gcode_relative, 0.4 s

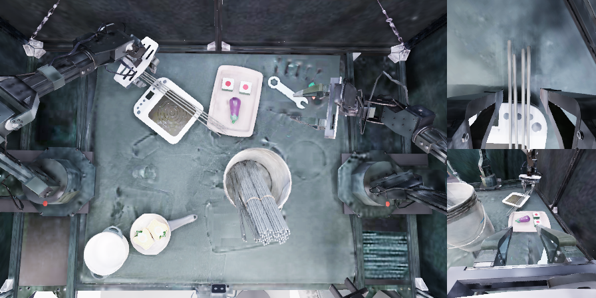R 201 -205 164, 14 93 -34, 99 -14 1, 52. L 324 219 38, 1 -1 -100, 82 -57 1, 43. Camera 3 -2 882, 12 -2 -99, 1 -100 2

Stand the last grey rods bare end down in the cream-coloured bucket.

T1 G91 G1 X0.0 Y0.0 Z0.0 A0.0 B0.0 C0.0 S52.2
T2 G91 G1 X-0.2 Y0.2 Z-0.3 A0.0 B0.0 C0.0 S43.4
